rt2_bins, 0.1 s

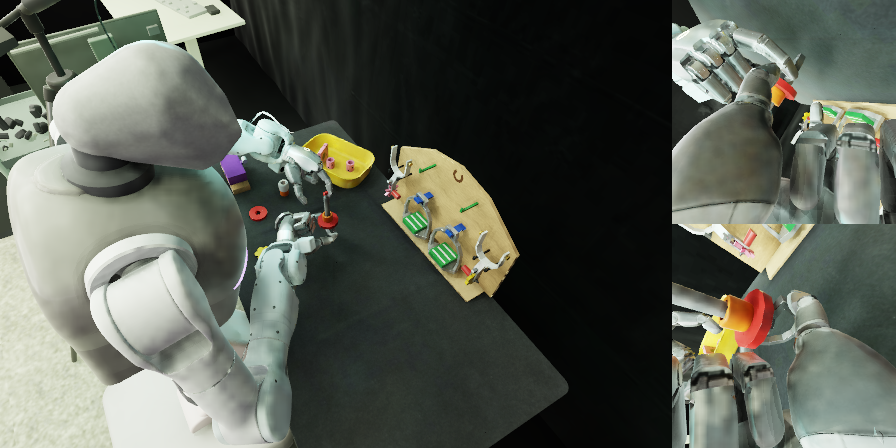R 407 38 98, 100 1 -7, 0 -100 -9, 64, tips -57 -60 202, -56 -139 201, -27 -79 96, -7 -82 91, 12 -87 82. L 419 127 114, -14 -60 -79, 97 -25 2, 53, tips -56 63 197, -55 128 197, -26 79 97, -7 82 92, 11 86 82. Camera 86 -554 926, 32 54 -78, 86 -51 0

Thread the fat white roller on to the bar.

0 128 128 128 128 128 128 198 128 128 128 128 128 128 128 128 128 128 128 128 128 128 128 126 150 121 131 128 139 105 128 128 128 128 128 128 128 128 128 128 128 128 128 128 128
